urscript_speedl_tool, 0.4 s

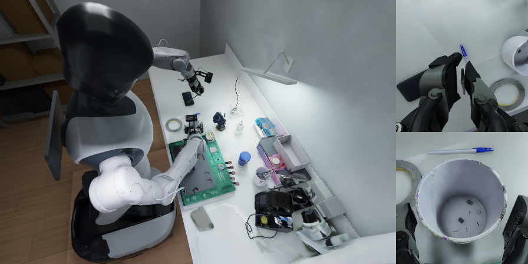R -24 1023 773, -9 41 91, 100 0 10, 105. L 16 881 918, 41 91 -8, -20 1 -98, 3. Camera 1085, 0 82 58, 100 -1 0

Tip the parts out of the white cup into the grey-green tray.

speedl(in_tool([-0.017, 0.001, 0.029, 0.00, 0.00, 0.00]), a=5) # right
rq_move(36) # right
speedl(in_tool([0.000, 0.000, 0.000, 0.00, 0.00, 0.00]), a=5) # left
rq_move(255) # left
